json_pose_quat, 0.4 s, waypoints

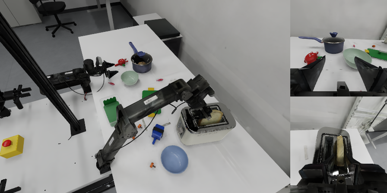R 533 -345 217, 60 -37 -71, -25 -93 28, 30. L 242 296 96, 99 0 -13, 1 -100 4, 88. Camera 123 -568 798, 24 58 -78, 92 -39 0
{"right": {"position": [0.533, -0.345, 0.217], "rotation": [0.176, 0.922, -0.069, 0.337], "gripper": 0.030}, "left": {"position": [0.242, 0.296, 0.096], "rotation": [0.015, 0.752, 0.017, 0.658], "gripper": 0.088}}

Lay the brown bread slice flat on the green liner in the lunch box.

{"right": {"rotation": [0.175, 0.922, -0.069, 0.337], "gripper": 0.022}}
